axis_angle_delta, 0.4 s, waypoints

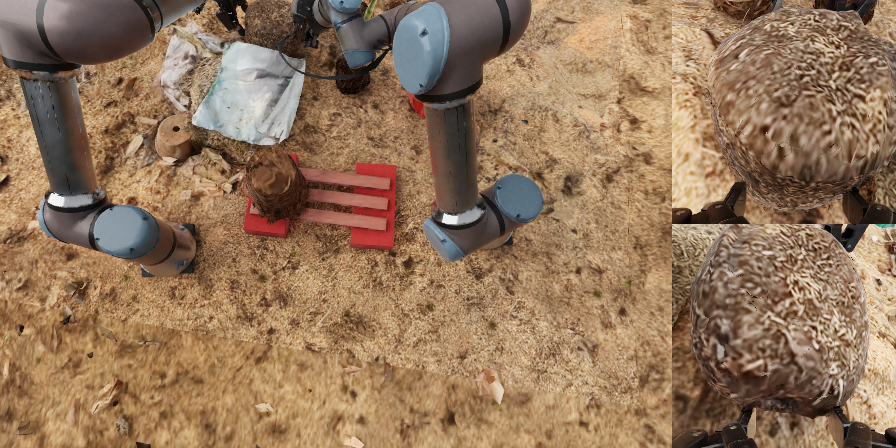R 634 9 57, 47 34 -81, 88 -21 42, 62. L 677 191 50, -21 -43 -88, -97 23 11, 79. Camera -243 -12 978, 27 -2 -96, -9 -100 -1

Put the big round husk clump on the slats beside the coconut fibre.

right position: 0.3 0.5 9.7; rotation: 0.69 -0.56 0.45 0.7
left position: 0.3 -0.2 9.5; rotation: -0.35 0.08 -0.93 1.0; gripper: 7.8
